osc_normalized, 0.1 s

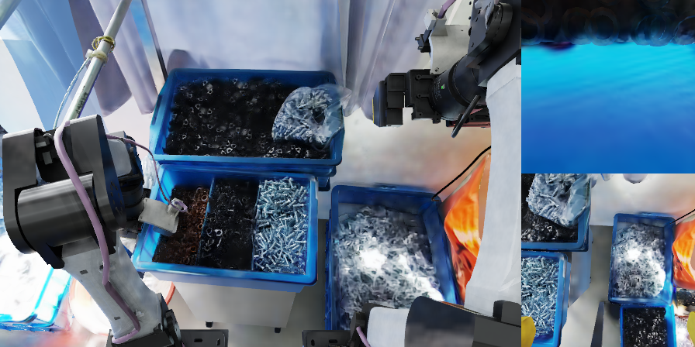R 272 -219 324, 48 -2 -87, 0 -100 2, 94. L 253 289 -20, -5 21 -98, -100 6 6, 12. Camera -87 9 710, 55 0 -83, 0 -100 0

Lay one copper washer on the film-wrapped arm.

[0.000, 0.000, 0.000, 0.000, 0.000, 0.000, -1.00, 0.000, 0.000, 0.000, 0.000, 0.000, 0.000, 0.49]
